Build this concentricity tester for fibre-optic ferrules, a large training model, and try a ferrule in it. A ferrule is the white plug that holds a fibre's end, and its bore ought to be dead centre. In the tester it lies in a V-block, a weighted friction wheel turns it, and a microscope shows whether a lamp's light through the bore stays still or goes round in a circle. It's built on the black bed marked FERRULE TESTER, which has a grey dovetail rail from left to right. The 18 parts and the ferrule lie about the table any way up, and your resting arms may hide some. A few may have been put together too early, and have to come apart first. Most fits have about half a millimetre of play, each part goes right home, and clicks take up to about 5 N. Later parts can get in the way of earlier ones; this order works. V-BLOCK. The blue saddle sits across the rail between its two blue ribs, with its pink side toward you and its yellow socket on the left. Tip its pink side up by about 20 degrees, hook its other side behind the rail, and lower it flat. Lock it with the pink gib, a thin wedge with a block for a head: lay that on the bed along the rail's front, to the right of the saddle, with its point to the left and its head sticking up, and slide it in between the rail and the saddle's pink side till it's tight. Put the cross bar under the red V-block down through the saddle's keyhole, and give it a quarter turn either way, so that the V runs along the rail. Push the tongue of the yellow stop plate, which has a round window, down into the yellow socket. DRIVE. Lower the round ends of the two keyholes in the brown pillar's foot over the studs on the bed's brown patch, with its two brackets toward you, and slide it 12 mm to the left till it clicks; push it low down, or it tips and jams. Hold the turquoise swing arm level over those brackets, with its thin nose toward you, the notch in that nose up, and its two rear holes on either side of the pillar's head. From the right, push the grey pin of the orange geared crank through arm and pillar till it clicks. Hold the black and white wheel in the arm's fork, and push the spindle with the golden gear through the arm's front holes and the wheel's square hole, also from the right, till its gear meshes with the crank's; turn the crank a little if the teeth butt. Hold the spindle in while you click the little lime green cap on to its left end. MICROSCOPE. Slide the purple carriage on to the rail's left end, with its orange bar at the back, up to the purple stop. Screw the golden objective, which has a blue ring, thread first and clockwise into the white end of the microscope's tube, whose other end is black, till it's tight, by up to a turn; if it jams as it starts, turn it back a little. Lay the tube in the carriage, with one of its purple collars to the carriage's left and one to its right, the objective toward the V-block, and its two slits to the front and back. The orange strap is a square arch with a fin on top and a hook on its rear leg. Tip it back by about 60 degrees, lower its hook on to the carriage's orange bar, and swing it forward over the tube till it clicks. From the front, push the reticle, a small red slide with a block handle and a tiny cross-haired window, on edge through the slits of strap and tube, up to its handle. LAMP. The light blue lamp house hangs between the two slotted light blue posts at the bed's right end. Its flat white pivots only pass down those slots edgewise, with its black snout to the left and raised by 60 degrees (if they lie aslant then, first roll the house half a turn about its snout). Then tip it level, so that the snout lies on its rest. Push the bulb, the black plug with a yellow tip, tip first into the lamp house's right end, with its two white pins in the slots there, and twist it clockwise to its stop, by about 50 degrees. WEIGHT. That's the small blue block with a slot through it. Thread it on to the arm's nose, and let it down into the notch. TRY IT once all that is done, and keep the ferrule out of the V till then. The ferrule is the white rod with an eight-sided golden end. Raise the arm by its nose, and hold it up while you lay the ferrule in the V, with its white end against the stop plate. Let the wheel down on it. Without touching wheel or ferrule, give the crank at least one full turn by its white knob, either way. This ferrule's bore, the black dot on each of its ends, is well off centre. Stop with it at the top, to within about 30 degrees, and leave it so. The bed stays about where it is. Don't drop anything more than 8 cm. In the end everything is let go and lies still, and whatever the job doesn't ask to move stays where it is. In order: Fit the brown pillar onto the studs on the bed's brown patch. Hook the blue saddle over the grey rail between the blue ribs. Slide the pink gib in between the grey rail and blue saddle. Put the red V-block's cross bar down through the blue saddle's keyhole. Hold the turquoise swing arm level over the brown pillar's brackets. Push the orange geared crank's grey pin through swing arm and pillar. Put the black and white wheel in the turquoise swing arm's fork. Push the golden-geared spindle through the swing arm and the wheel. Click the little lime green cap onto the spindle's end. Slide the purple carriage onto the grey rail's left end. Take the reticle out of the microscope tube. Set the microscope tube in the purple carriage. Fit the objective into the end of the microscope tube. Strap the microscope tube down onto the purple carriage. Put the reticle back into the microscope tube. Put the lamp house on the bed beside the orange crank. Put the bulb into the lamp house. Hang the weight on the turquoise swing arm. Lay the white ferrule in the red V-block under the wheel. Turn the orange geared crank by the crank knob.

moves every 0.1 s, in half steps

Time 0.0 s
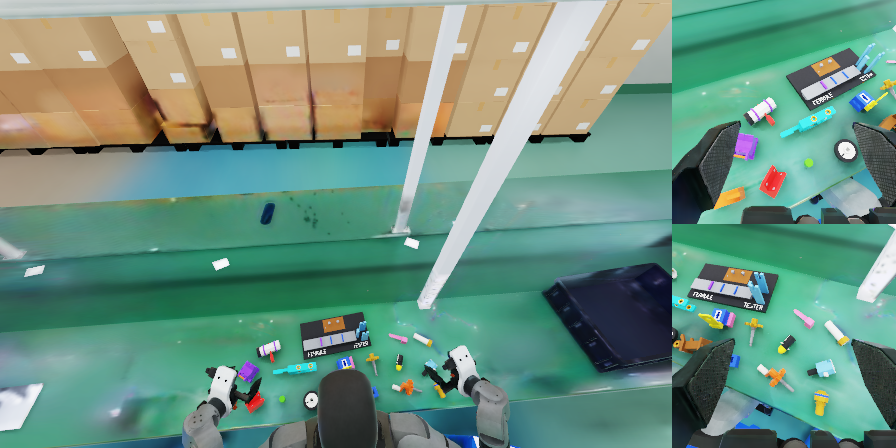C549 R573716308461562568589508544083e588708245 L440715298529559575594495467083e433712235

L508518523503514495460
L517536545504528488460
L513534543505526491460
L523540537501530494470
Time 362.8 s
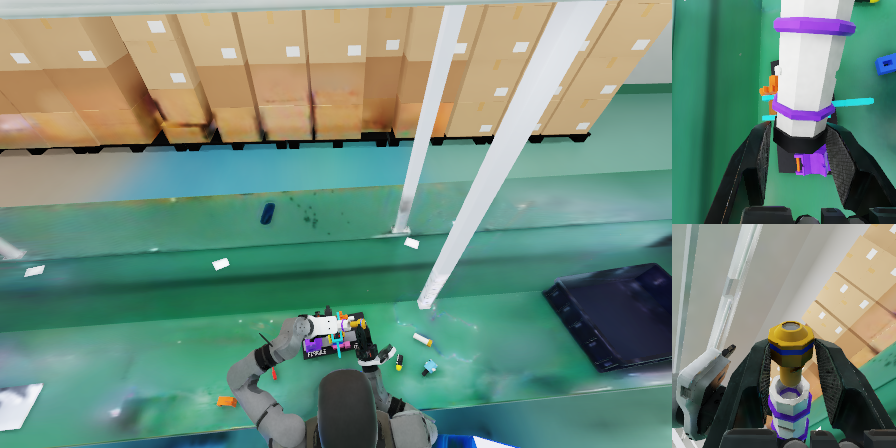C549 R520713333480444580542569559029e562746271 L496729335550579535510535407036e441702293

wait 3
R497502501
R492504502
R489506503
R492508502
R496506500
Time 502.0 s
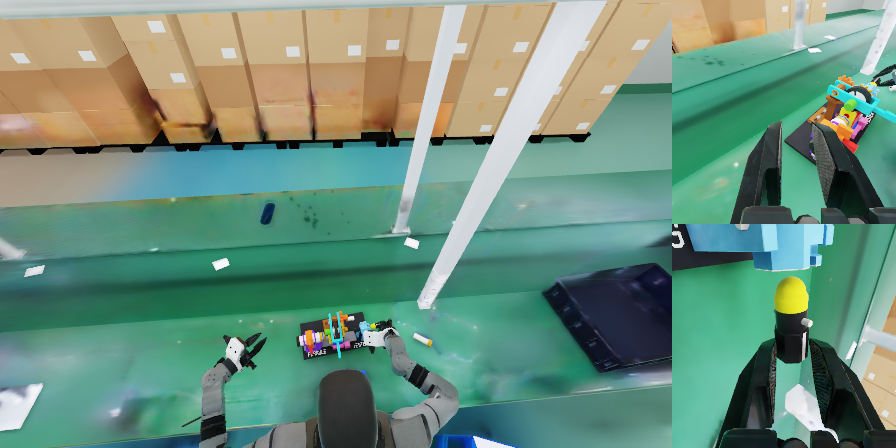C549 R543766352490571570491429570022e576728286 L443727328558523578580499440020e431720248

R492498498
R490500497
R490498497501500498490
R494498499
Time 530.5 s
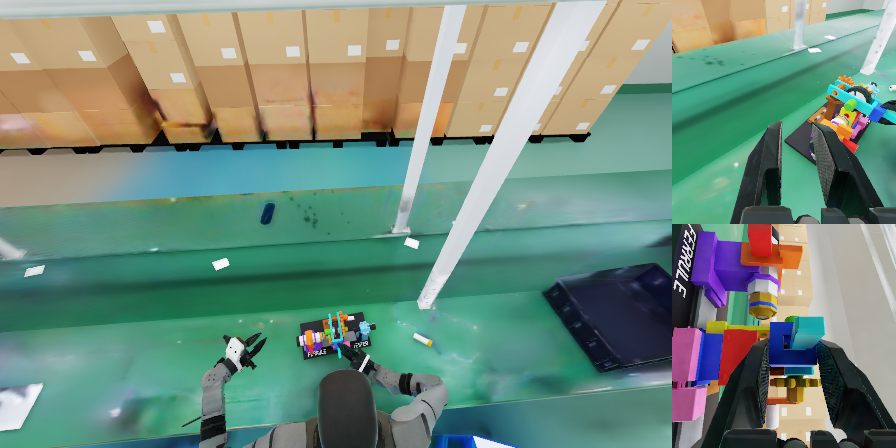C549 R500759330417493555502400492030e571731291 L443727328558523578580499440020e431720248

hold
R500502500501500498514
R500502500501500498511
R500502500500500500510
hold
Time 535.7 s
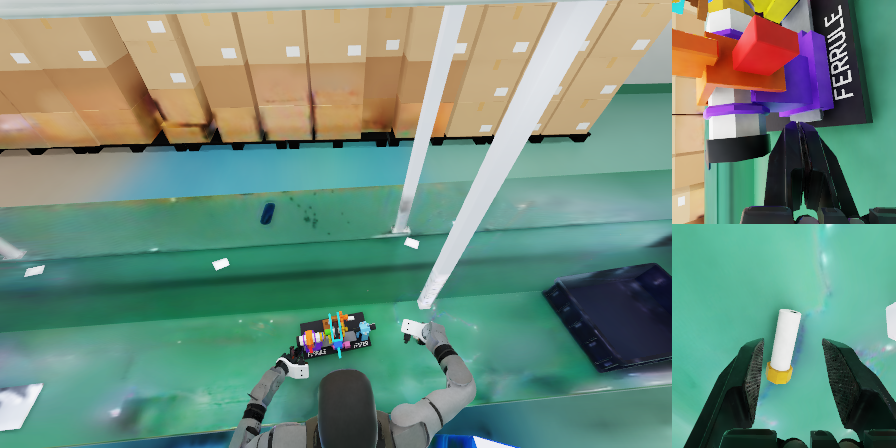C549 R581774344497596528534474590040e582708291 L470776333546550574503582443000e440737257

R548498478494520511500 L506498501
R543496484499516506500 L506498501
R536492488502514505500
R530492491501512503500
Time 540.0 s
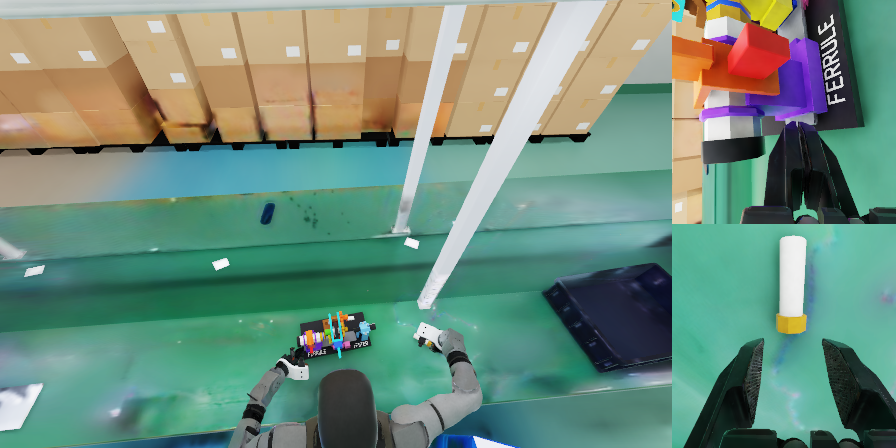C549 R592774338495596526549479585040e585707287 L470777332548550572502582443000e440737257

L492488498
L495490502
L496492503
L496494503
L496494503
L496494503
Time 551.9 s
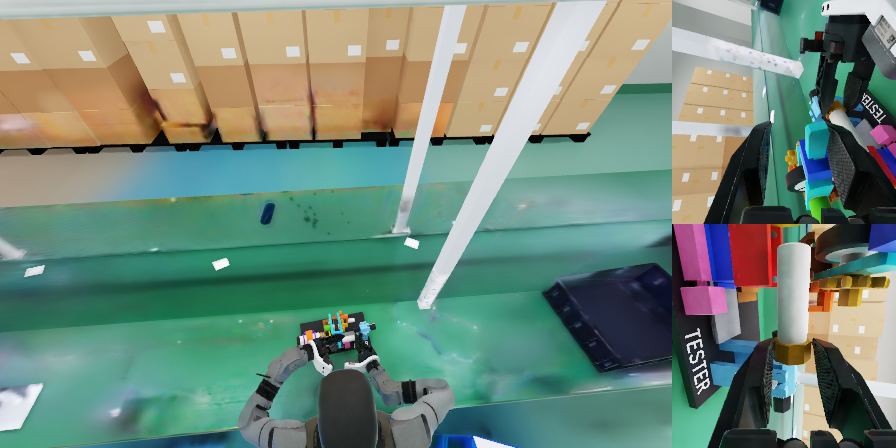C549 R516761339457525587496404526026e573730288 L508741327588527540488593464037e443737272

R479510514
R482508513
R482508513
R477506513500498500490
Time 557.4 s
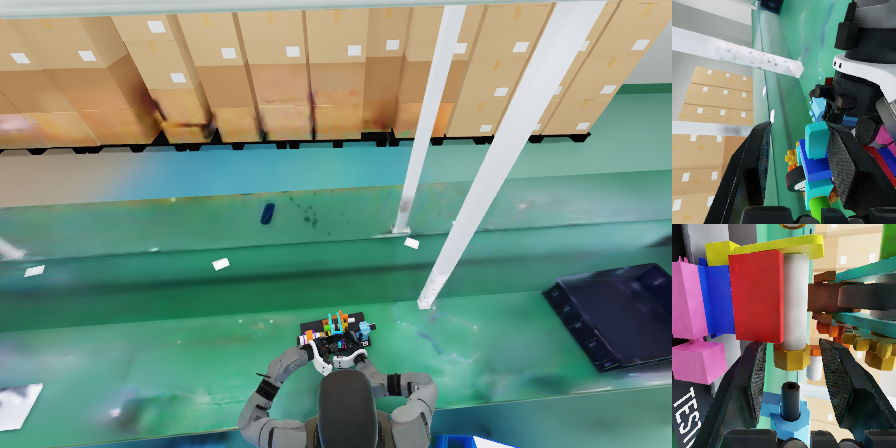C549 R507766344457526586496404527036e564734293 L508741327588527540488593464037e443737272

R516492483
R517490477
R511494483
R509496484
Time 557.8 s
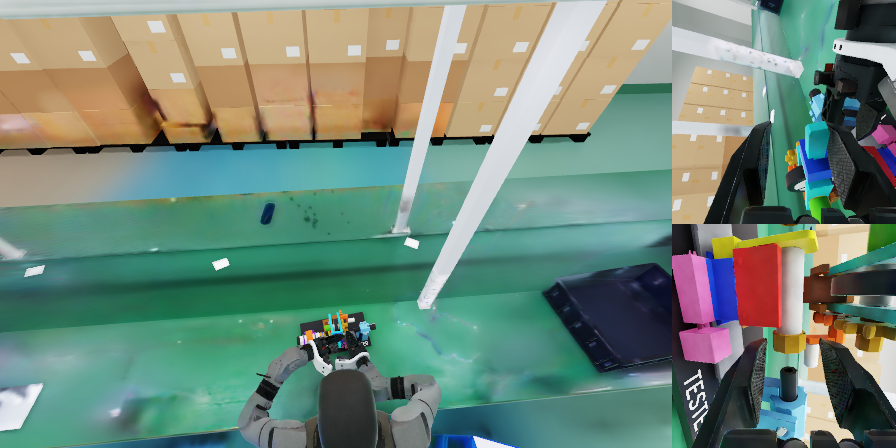C549 R509765342457526587496404527036e567734291 L508741327588527540488593464037e443737272

R508496486
R510496485
R509496487
R509496487
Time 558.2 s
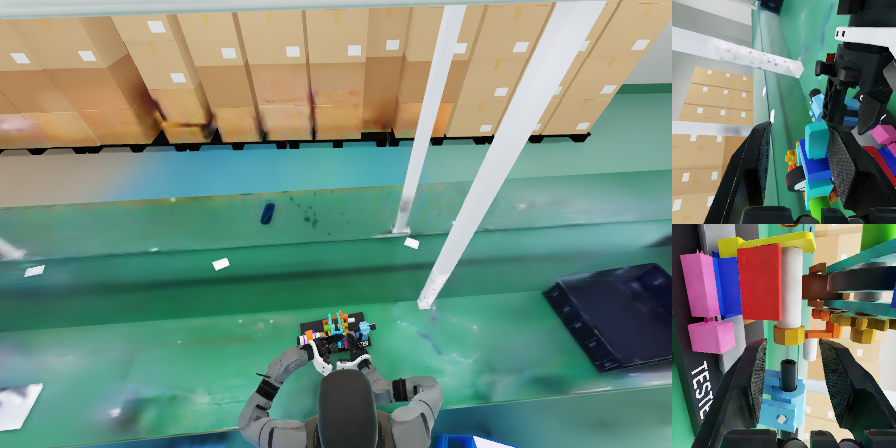C549 R510764339457526587496404527036e568734290 L508741327588527540488593464037e443737272

R508496486
R508496489
R506498492
R505500496
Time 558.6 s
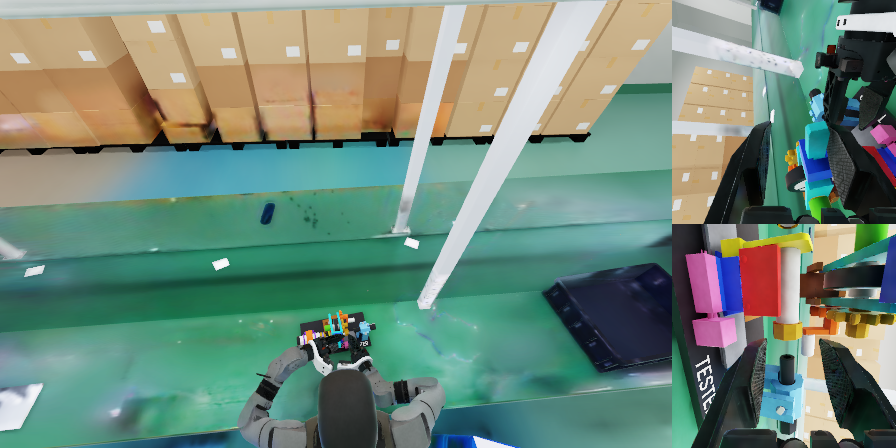C549 R511763338457526587496404527036e569733290 L508741327588527540488593464037e443737272

R502502496
R504502497
hold
hold
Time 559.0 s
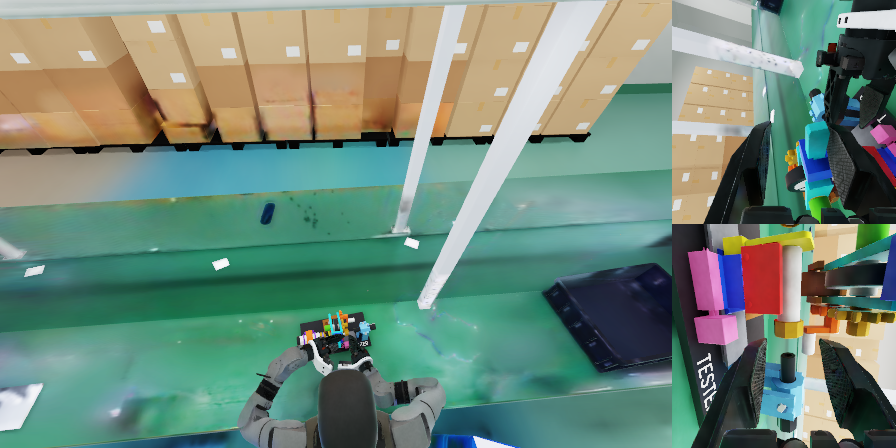C549 R511763338457526587495404526036e570733290 L508741327588527540488593464037e443737272

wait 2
R509496491494496499500 L501514494509500500500
R518490483487492500500 L502528488519498503500
R527488483475484496491 L502542483525498504500
R525486488468478492491 L504542484527498505500
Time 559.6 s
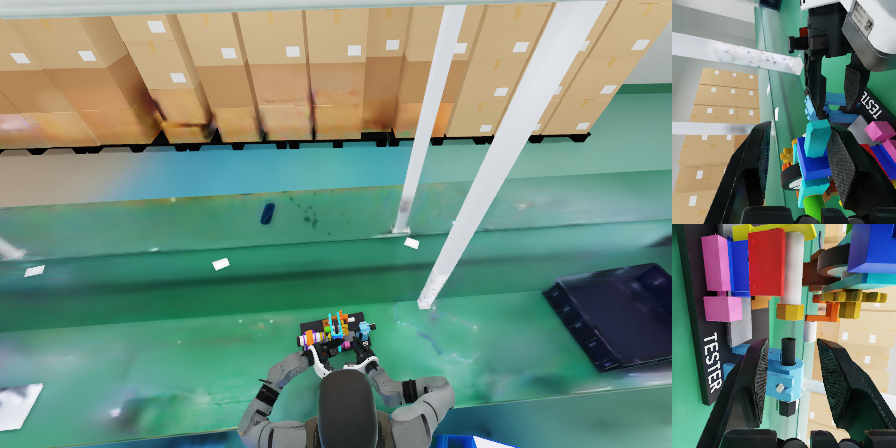C549 R516762336454534582490406534031e575727289 L508746325587524544487595473037e443738269

R532480499466476484495 L504534488525500504500
R534480500466478479500 L505530491520502504500
R548476503464484474500 L504528493519502503500
R556472505465490472500 L504530493516500504500
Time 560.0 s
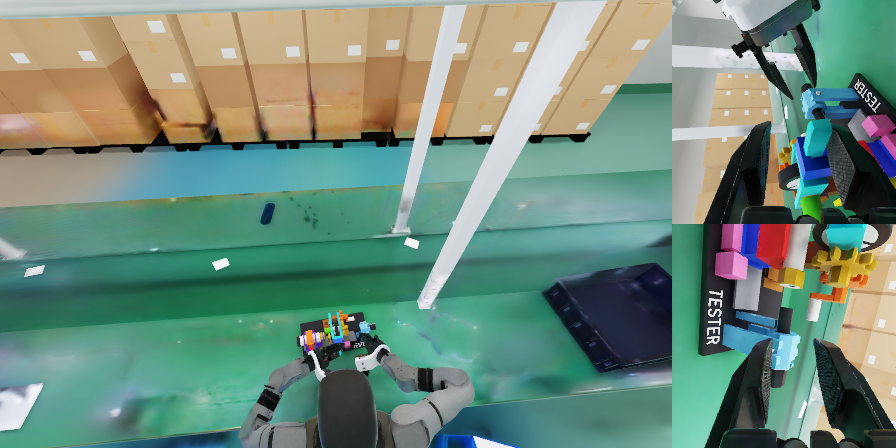C549 R525757338453555569473417548028e583710289 L508751324586520546485598485037e444740266

R563466505464498474500 L503526495510500503500
R564464500465504477500 L505520496506502501500
R546474500475506484500 L505512496
R539482496472512489500 L505512496
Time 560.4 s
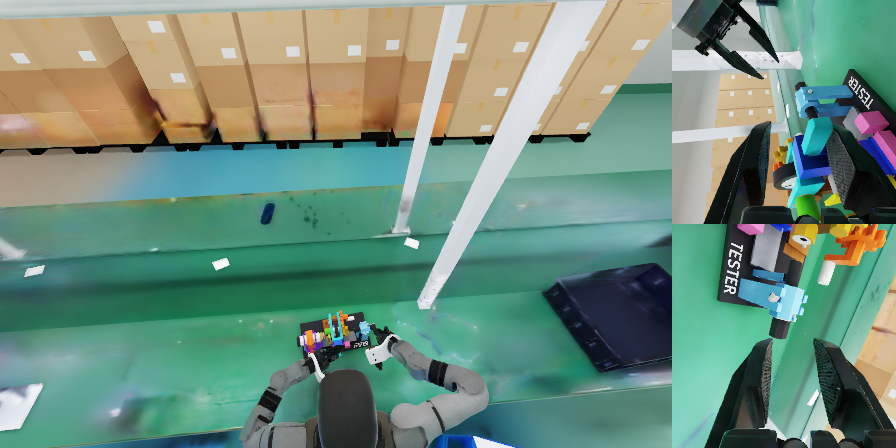C549 R535752337462572558462431561028e585699286 L508754324586519547484598489037e445741265

R537488490466518491500 L505510496503500499500
R519496510462524498500 L505512496
R496510528461528504500 L505514496503500499500
R473514551472524510500 L490512490
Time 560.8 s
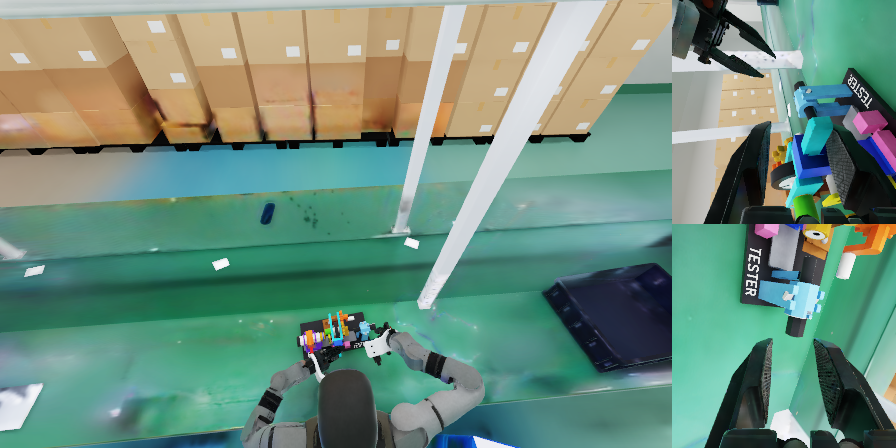C549 R535753338468584545468446578028e583699290 L508755324586518548485598491037e445741265

R467506566484522509500 L475508484
R471500562491516509500 L471504482
R473492558495514509500 L465502481
R472488556498514508500 L458498477
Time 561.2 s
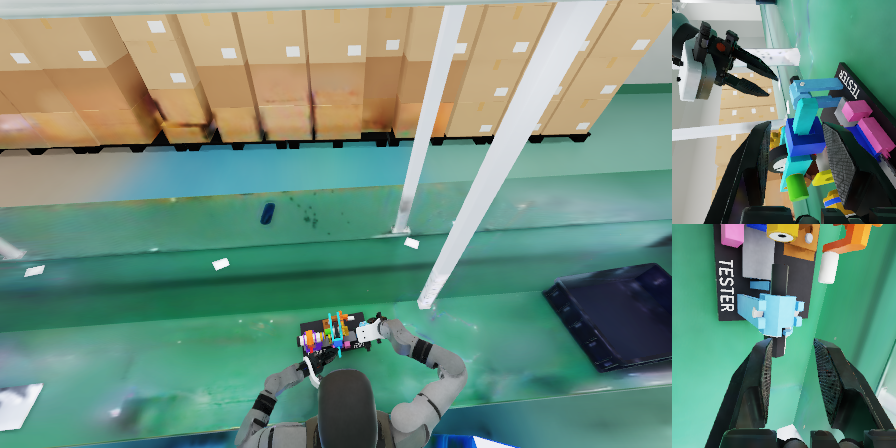C549 R529755347468585541476450583028e577704298 L502756322586518548484598492037e442739262

R469484549500510509500 L446504482
R475482541499508506500 L442510489
R484482534499508506500 L438516492
R483482527501506507500 L438522492
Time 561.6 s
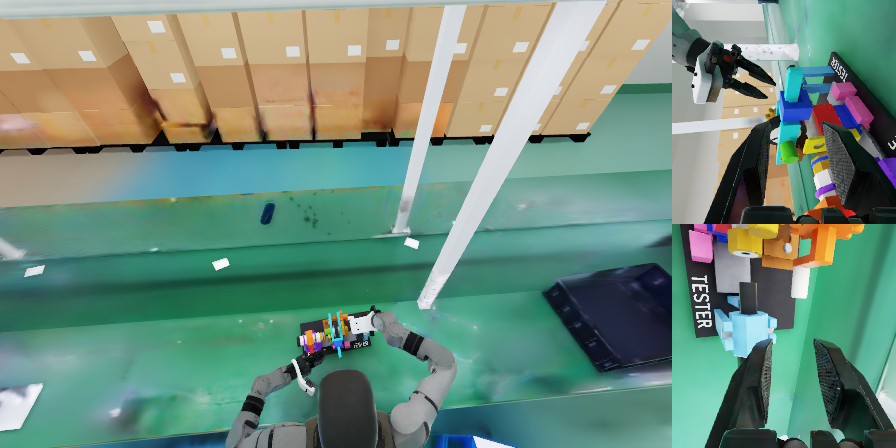C549 R525754352467585541479451584028e572705303 L492757321586516548485599492037e438735261

R490484519502504505500 L456518492
R487488516502504505500 L479514493
R481490515 L493506496
R476500515 L495506497
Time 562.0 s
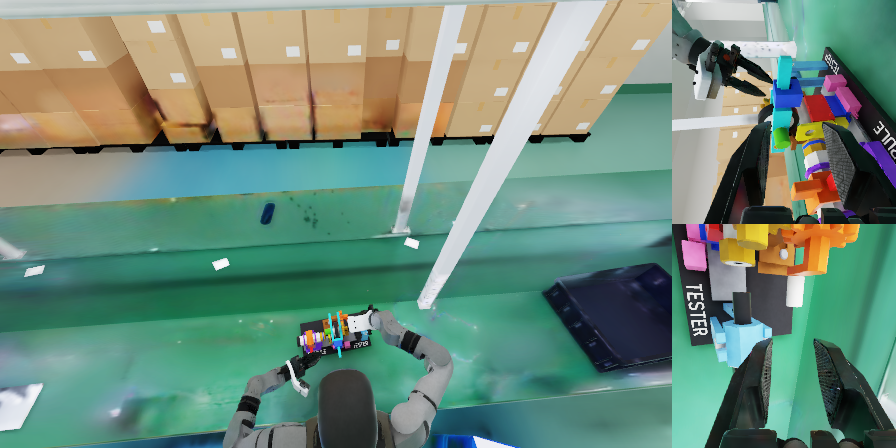C549 R522755353467585541480451585028e570706304 L488758320586516548486599492037e437733261

R477502513 L496506495
R483502511 L497506496
R488502509 L497506496
R489502508 L499504497
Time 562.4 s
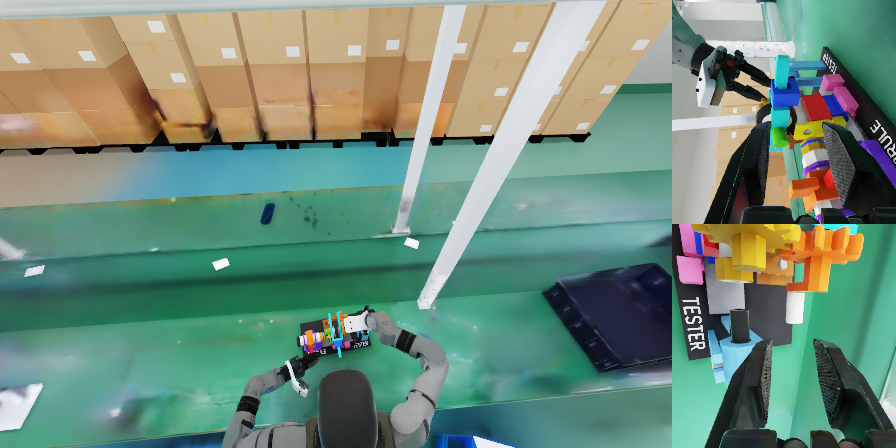C549 R519757354466585541481451585028e568708305 L488758320586517548485599491037e437733261

R489502508
R493498510
R494496511
R493498510
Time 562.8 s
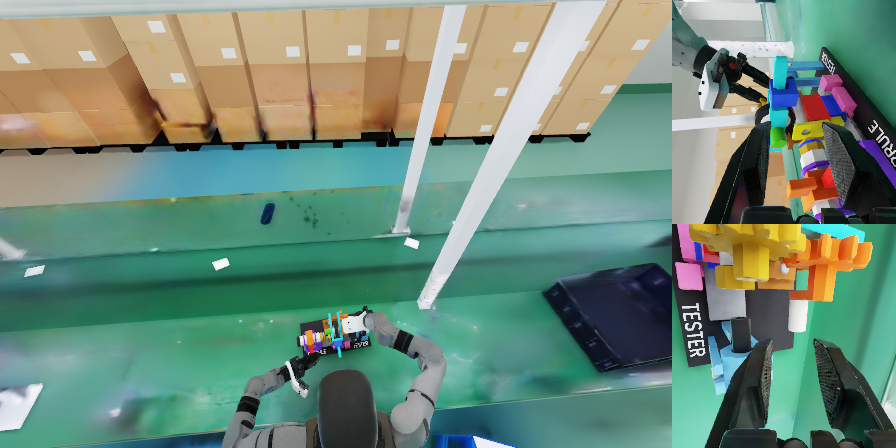C549 R518759354466585541481451585028e566709306 L488759320586517548485598491037e437733260

R491500509
R491500509
R494494511
R497492510
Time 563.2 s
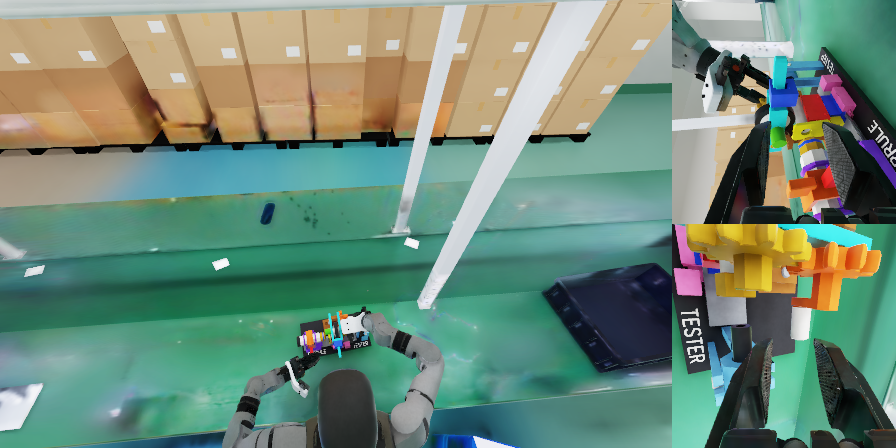C549 R517760354466585541481451585028e565709306 L488759320586518548485598491037e437733260

R500490509
R498490508
R498490508
R498490508
R498490508
R496490507
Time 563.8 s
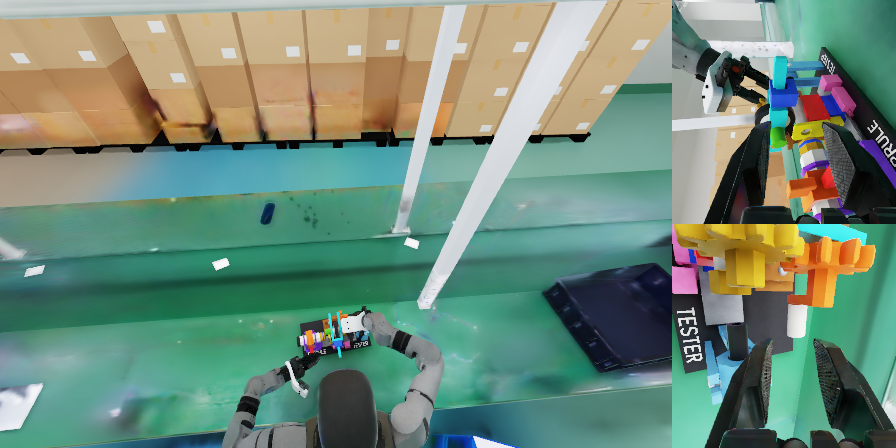C549 R517759355467584542482450585028e565709306 L488759320586518548485598491037e437733260

R496494503
hold
hold
hold
R495510504
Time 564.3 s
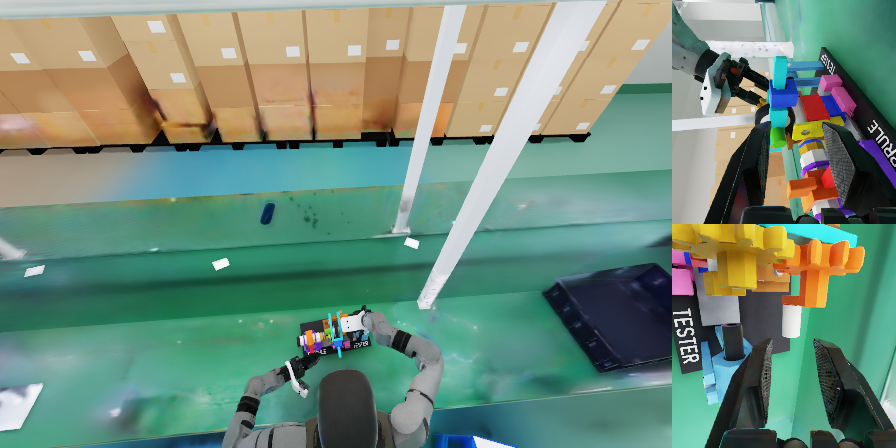C549 R517759355466584543482450585028e565709307 L488759320586518548485598491037e437733260

R493518510
R494518511
R500520509
R501520507
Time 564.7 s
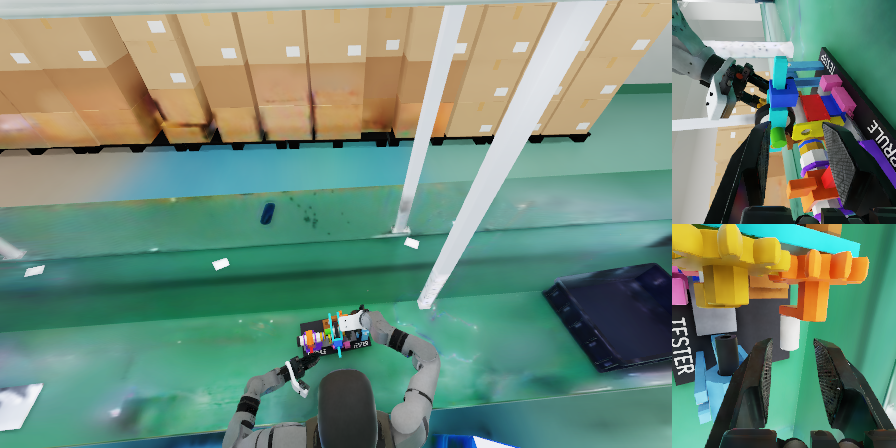C549 R515761356465584542483450585028e563711307 L488759320586518548485598491037e437733260

R499520506
R501518507
R502514505
R503514504
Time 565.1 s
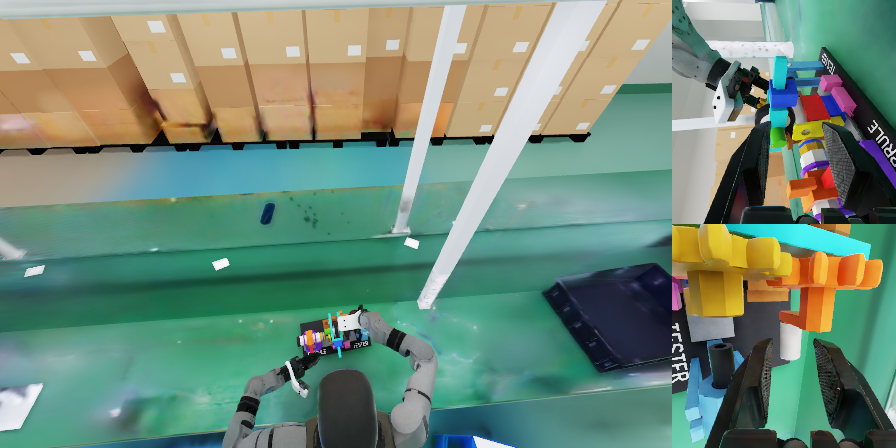C549 R514763357465584542483450585028e562712308 L488759320586518548485598491037e437733260

R503512504
R501514503
R501514503
R504512502499500497495
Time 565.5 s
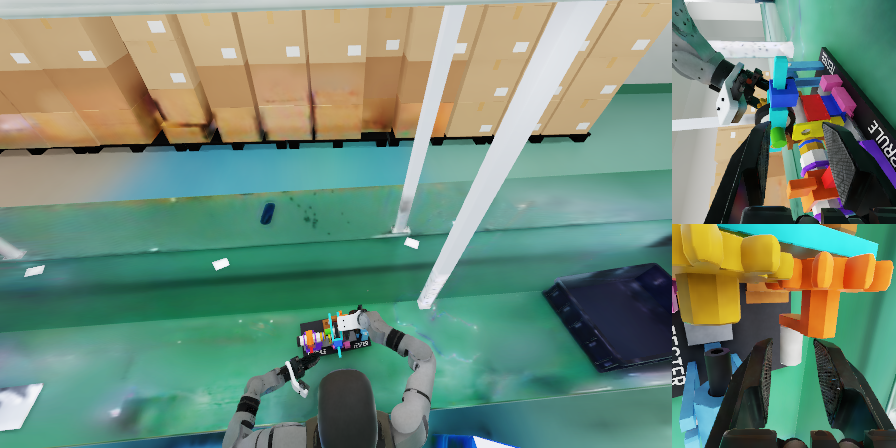C549 R513764358465584542483450585027e561713308 L488759320586518548485598491037e437733260

R504508502499500497495
R504506500499500497495
R504506497501498498495
R504504497501498498495
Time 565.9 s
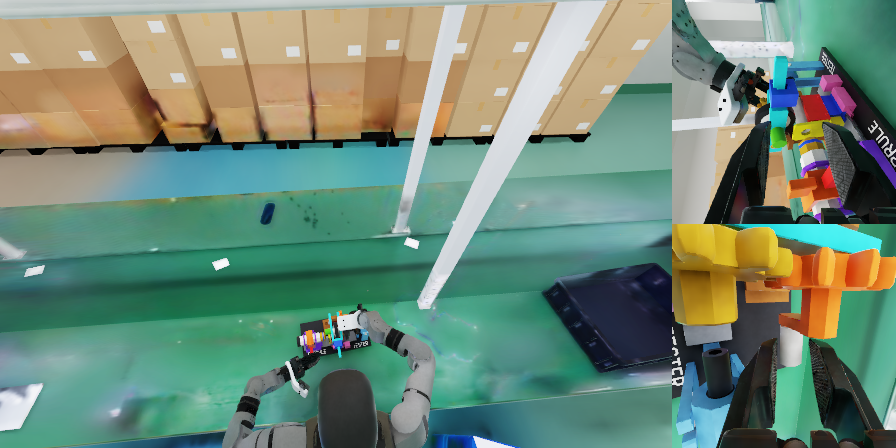C549 R513765358465584542483450585020e560713308 L488759320586518548485598491037e437733260

R503504499501498498495
R504504500501500498495
R504504500501500498495
R502502501500500500495
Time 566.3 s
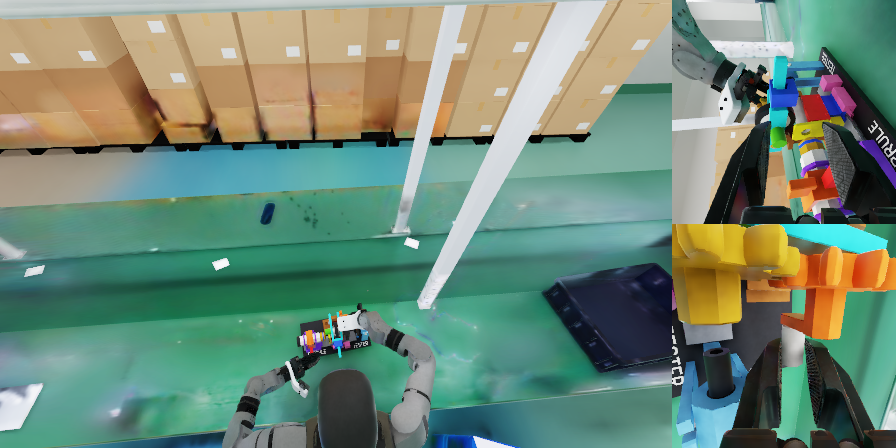C549 R514765358466584542482450585014e561713308 L488759320586518548485598491037e437733260

R503502499498500499495
R503502499498500499495
R503502499498502499495
R503502499500502500509
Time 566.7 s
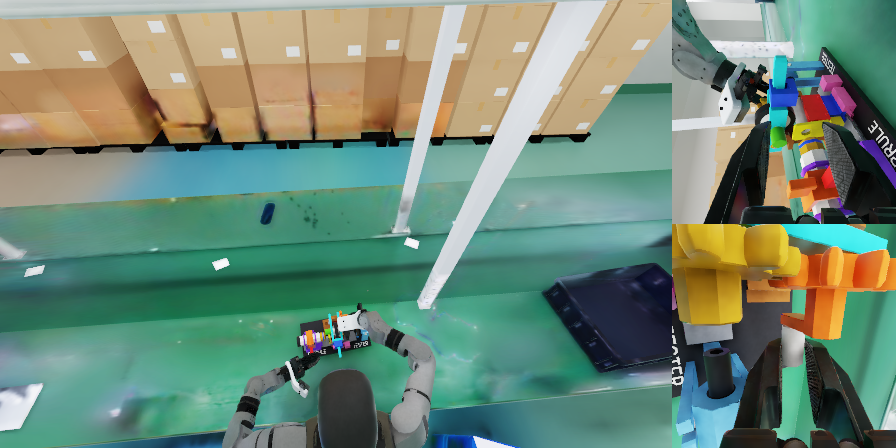C549 R514765358466584542482450585014e561713308 L488759320586518548485598491037e437733260

hold
hold
hold
hold
R500498509
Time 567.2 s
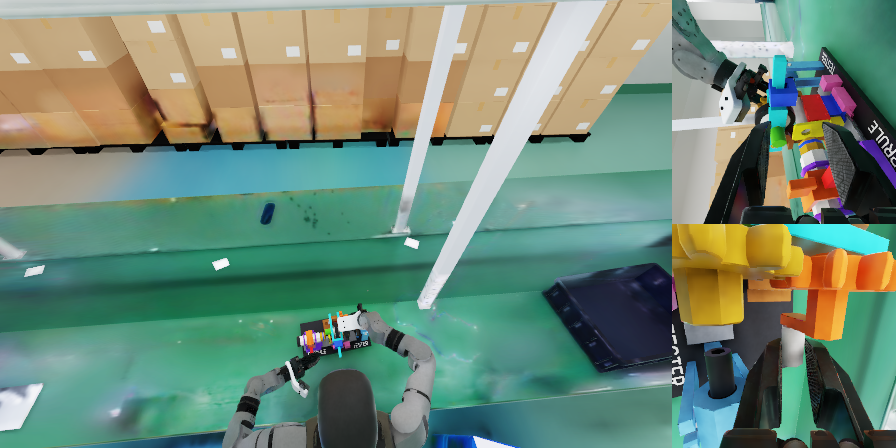C549 R514765358466584542482450585014e560713308 L488759320586518548485598491037e437733260

R499496518
R497492526
R496486528
R497480526
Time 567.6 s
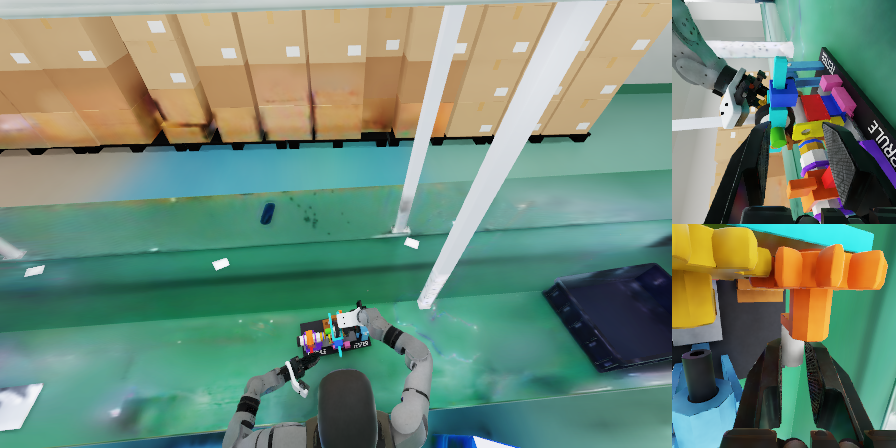C549 R513764361465584541482451585014e558713309 L488759320586518548485598491037e437733260

R497474523
R497470519
R496466516
R496462512
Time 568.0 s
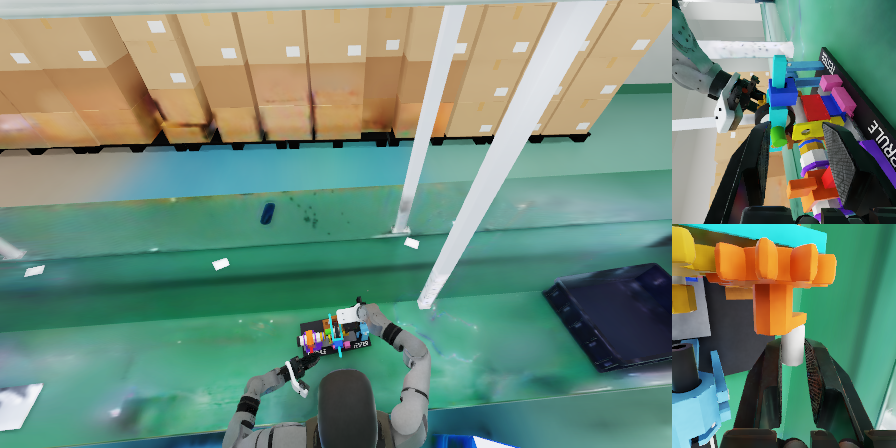C549 R513761363466585541482451585014e557711310 L488759320586518548485598491037e437733260

R497462505
R499464497
R500468491
R502472488
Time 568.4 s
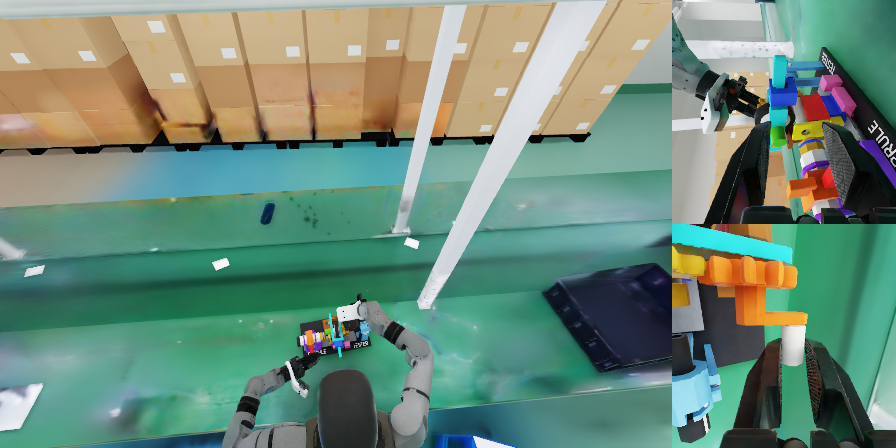C549 R513756363466583543482449584014e559708310 L488759320586518548485598491037e437733260

R501474485
R502478479
R503482477
R503490474
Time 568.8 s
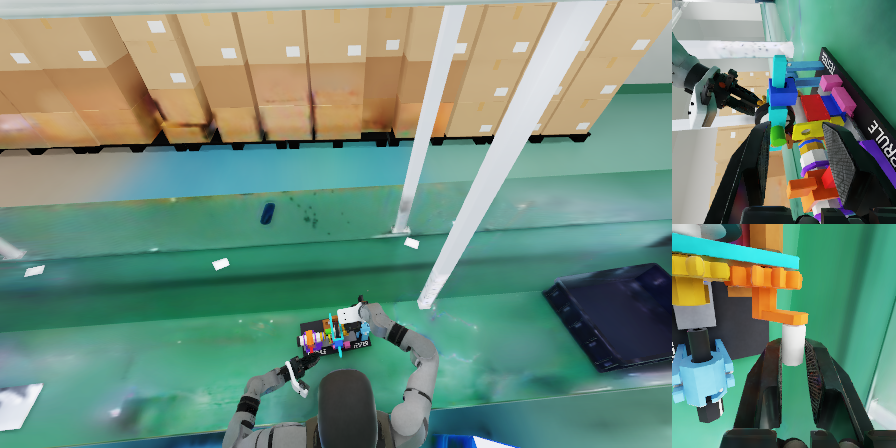C549 R514753360466584543482449584014e562707309 L488759320586518548485598491037e437733260

R503496474
R504502472
R503506474
R503510477
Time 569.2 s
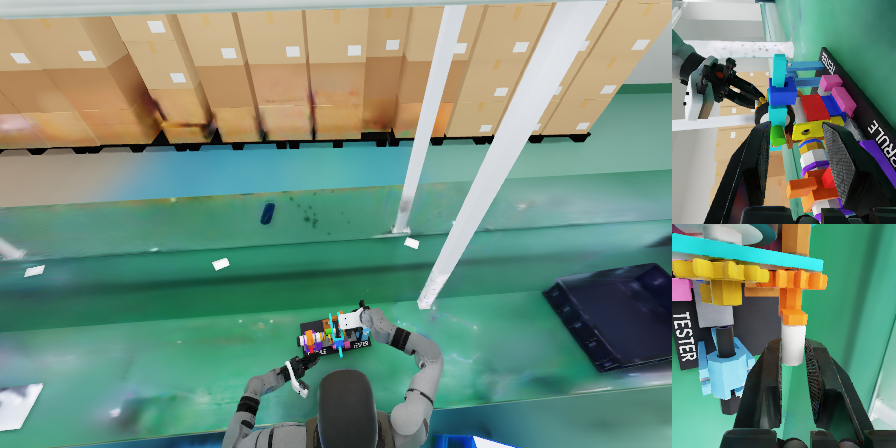C549 R515754355466584543482450584014e565707307 L488759320586518548485598491037e437733260

R501514480
R501516485
R501518489
R499522493
